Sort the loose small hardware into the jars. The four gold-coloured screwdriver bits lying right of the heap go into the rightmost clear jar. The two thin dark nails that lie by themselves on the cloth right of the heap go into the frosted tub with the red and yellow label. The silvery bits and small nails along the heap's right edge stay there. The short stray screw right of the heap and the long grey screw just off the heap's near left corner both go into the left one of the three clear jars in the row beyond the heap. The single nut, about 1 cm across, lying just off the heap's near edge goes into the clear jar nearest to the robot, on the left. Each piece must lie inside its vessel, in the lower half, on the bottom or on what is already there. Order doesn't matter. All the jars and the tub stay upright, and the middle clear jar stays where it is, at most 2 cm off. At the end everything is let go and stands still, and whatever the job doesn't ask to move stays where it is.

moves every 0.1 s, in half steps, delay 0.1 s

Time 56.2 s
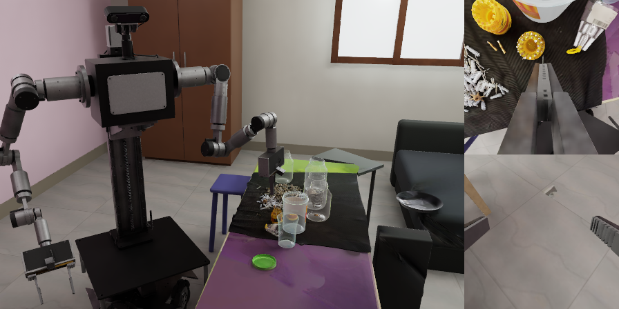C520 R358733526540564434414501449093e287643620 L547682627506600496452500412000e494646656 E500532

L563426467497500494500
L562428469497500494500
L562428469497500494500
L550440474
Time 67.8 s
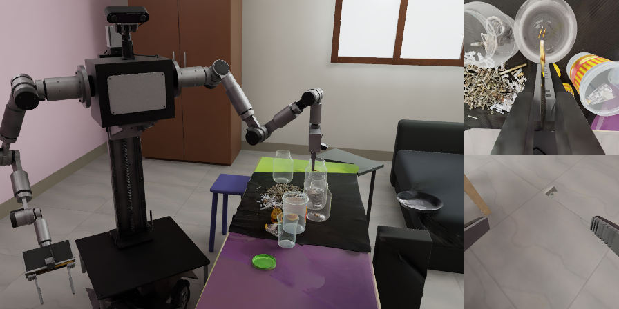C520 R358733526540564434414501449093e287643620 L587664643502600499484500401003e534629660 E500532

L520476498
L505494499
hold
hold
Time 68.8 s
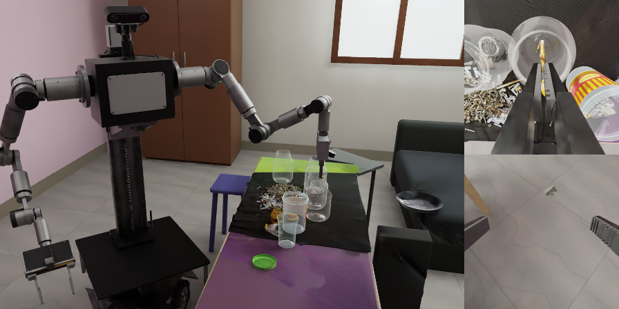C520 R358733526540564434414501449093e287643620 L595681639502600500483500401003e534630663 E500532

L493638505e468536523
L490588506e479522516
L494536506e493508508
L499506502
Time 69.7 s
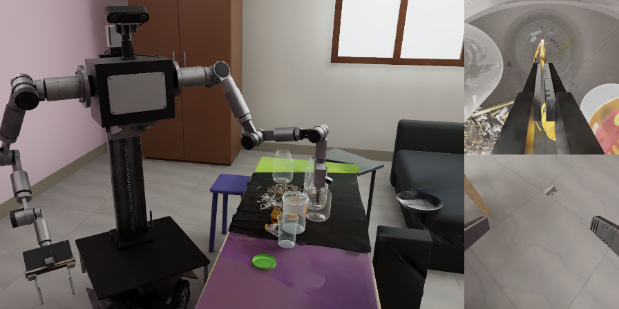C520 R358733526540564434414501449093e286643620 L593701640501600500483500401008e529636666 E500532

L500500500500500500508
hold
hold
hold
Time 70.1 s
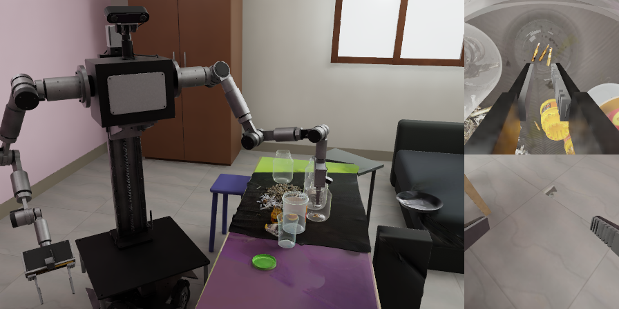C520 R358733526540564434414501449093e286643620 L593701640501600500483500401016e529636666 E500532

L500478500
L500456500
L501428498
L502408501
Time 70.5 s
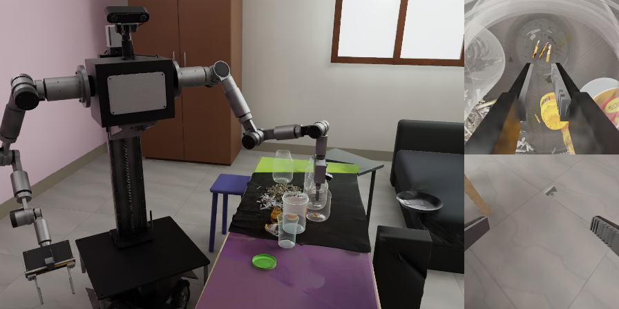C520 R358733526540564434414501449093e287643620 L592693640500600500483500401016e531634665 E500532

L503408499499498497500
L501416498
L496420500497494485500
L492420502496488470500
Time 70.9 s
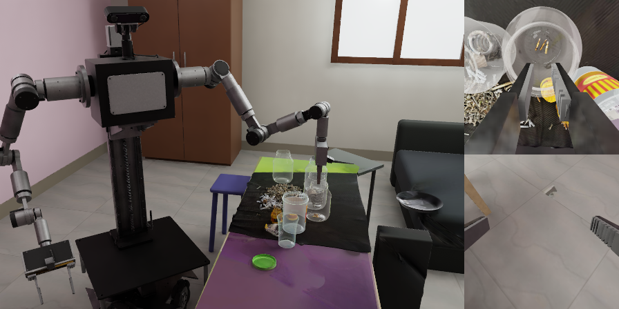C520 R358733526540564434414501449093e287643620 L593675640504600499485499401016e533631662 E500532

L481438505497488473500
L471454506499492478500
L482476503500496488500
L495496501
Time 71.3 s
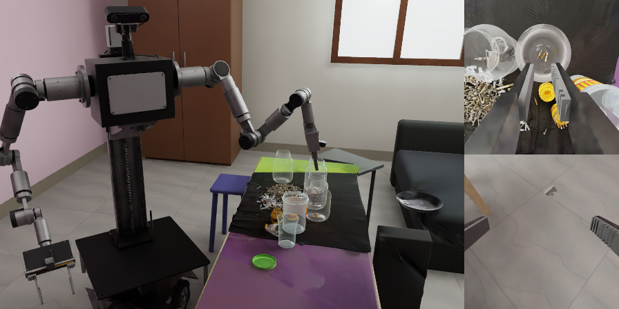C520 R358733526540564434414501449093e287643620 L589663641522598498492500400016e527635661 E500532

hold
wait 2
L494512499e489508503
L478540499502500497500e462530513
L456574500503502495500e428552528
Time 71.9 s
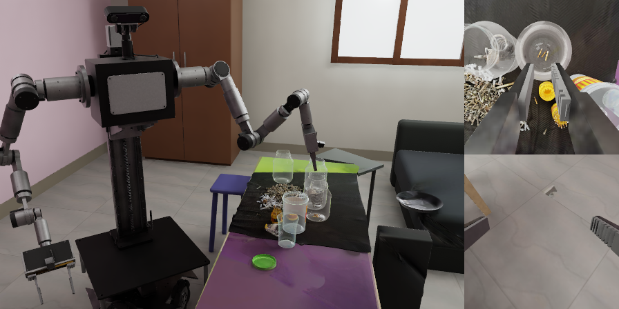C520 R358733526540564434414501449093e287643620 L587665641523597499493500400016e523638662 E500532

L432600505503502495500e400564541
L413614514e378564554
L400608521499500497500e369554563
L395594529e366540568
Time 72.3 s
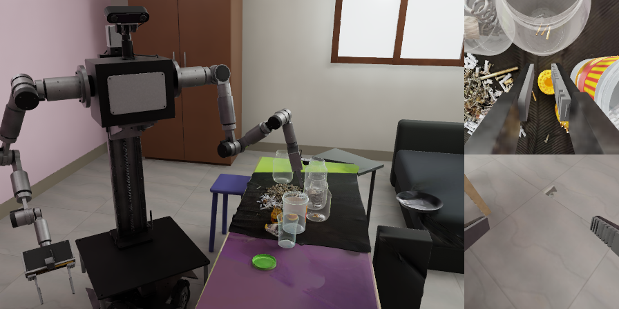C520 R358733526540564434414501449093e287643620 L573686642527596499492501400016e503649671 E500532

L406576535498496499500e382522561
L425554533498494499500e404510551
L455528522e445502528
L483510509e480500511
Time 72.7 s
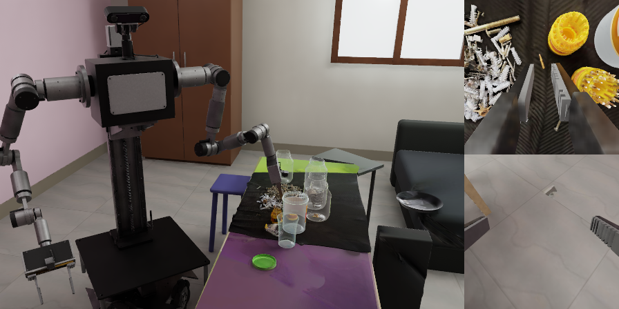C520 R358733526540564434414501449093e287643620 L555700649528596499495500400016e481654682 E500532

L496504502
hold
hold
hold
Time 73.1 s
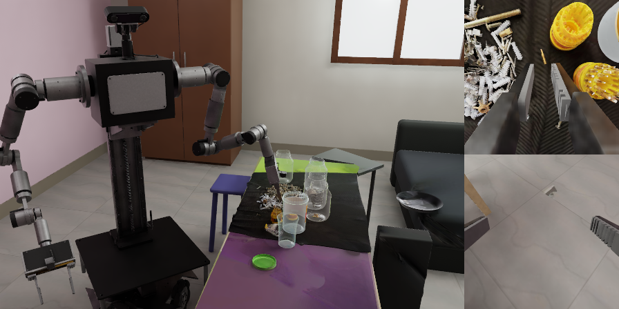C520 R358733526540564434414501449093e287643620 L554700649528596499495500400016e478654684 E500532

L505516499e500500507
L515558495e503502523
L515590497e502502533
L508576502e500500528
L502532504e499500513
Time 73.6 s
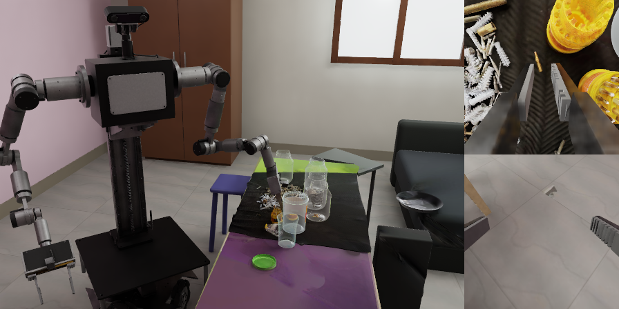C520 R358733526540564434414501449093e287643620 L556713648528596498494500400016e479655687 E500532

L499506502
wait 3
L502502501
L503504502
L503504502
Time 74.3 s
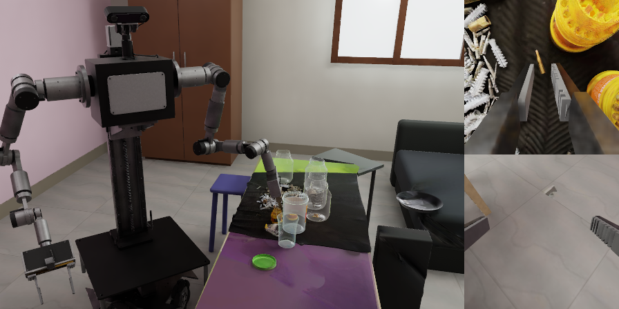C520 R358733526540564434414501449093e287643620 L557716648528596498494500400016e479655689 E500532

L504504500
L504504500
L503504502
L503504502
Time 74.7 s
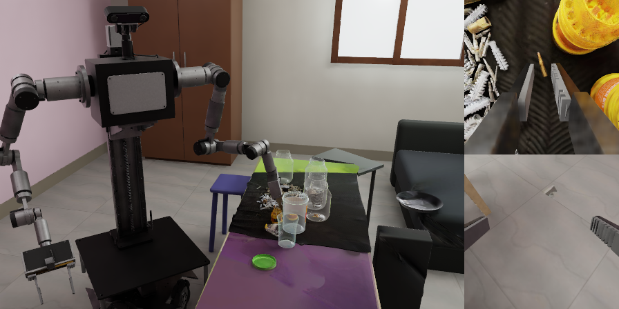C520 R358733526540564434414501449093e287643620 L557717648528596498494500400016e479655689 E500532

L503504502
L504502500
hold
L500502500
